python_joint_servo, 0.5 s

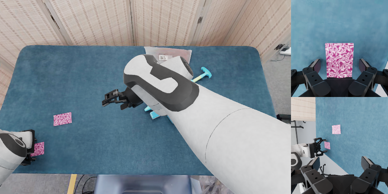R joints -8 8 33 -130 63 130 -77, 447 107 217, -14 75 -65, 12 -64 -76, 85. L joints 12 13 23 -156 -23 168 88, 299 501 13, 0 0 -100, -97 -22 0, 79. Camera 207 -26 864, 39 1 -92, 2 -100 -1
right.servo_j([-0.138, 0.135, 0.579, -2.264, 1.105, 2.260, -1.340])
right.gripper.move(0.085)
left.servo_j([0.212, 0.228, 0.398, -2.726, -0.394, 2.925, 1.544])
left.gripper.move(0.079)

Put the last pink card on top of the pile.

right.servo_j([-0.138, 0.135, 0.579, -2.264, 1.106, 2.260, -1.340])
left.servo_j([0.216, 0.228, 0.395, -2.722, -0.399, 2.917, 1.549])
left.gripper.move(0.062)
